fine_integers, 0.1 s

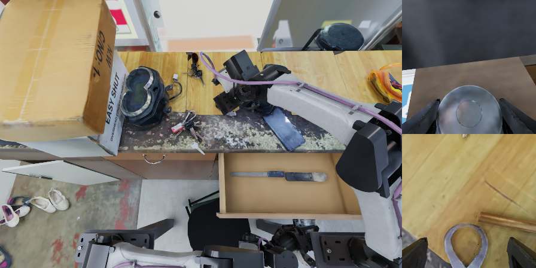R 472 9 225, 36 28 -89, 62 -79 0, 68. L 42 -279 94, 42 -90 -13, 0 14 -99, 49. Camera 110 90 797, 37 1 -93, 1 -100 -1
47226,860,22455,-27553,-9528,-6601,6833,4235,-27929,9388,-4065,21049,-18187,4947

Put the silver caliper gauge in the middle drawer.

45975,74,18073,-28035,-9691,-5453,6952,4037,-28031,9502,-3929,21178,-18063,2999
